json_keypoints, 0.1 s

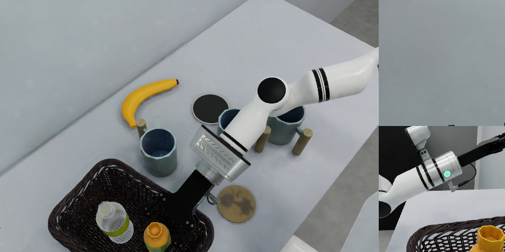R 312 148 117, 8 89 -45, 100 -8 1, 61. L 438 381 243, 92 7 38, 1 -99 15, 62. Camera 174 225 709, 35 -41 -84, -77 -64 0
{"right": {"points": [302.4, 41.1, 170.4, 271.3, 151.5, 116.6, 352.3, 144.8, 117.4]}, "left": {"points": [327.6, 372.0, 197.2, 439.0, 340.1, 248.9, 437.8, 421.1, 236.4]}}

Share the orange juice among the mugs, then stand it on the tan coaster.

{"right": {"points": [302.3, 45.5, 168.0, 270.9, 156.1, 114.5, 352.6, 149.2, 115.2]}}
